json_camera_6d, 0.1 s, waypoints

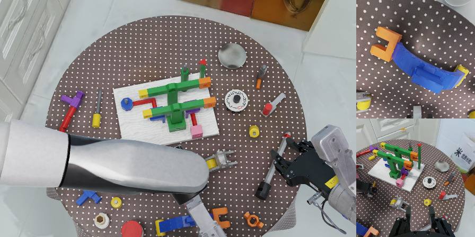R 199 60 918, -51 -45 73, 79 -58 20, 31. L -26 126 1052, -11 15 98, -82 54 -17, 30. Camera 1075, 0 -32 -95
{"right": {"position": [0.199, 0.060, 0.918], "rotation": [-0.330, -0.679, -0.655, 0.793, -0.576, 0.198], "gripper": 0.031}, "left": {"position": [-0.026, 0.126, 1.052], "rotation": [0.561, 0.826, -0.061, -0.820, 0.545, -0.174], "gripper": 0.030}}

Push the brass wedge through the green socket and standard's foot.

{"right": {"position": [0.198, 0.060, 0.917], "rotation": [-0.336, -0.677, -0.656, 0.792, -0.579, 0.192], "gripper": 0.032}, "left": {"position": [-0.020, 0.117, 1.021], "rotation": [0.583, 0.809, -0.077, -0.806, 0.562, -0.187], "gripper": 0.030}}
